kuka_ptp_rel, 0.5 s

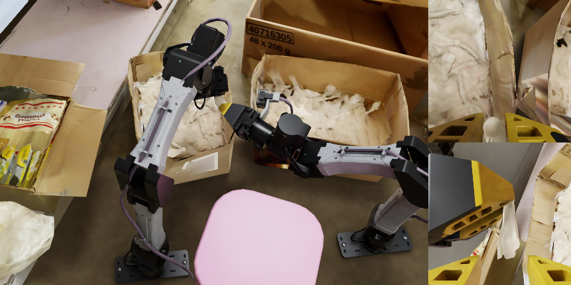R joints 56 89 52 41 8 67, 288 81 301, 67 74 7, 33 -21 -92, 32. L joints -30 102 125 -82 0 -30, 348 106 318, 44 -25 -86, -6 -97 25, 14. Camera -310 177 1145, 51 -6 -86, -11 -99 0

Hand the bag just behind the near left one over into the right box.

R: PTP_REL {A1 -0.03, A2 3.31, A3 3.64, A4 -0.32, A5 -0.04, A6 0.00}
L: GRIP(7.6)
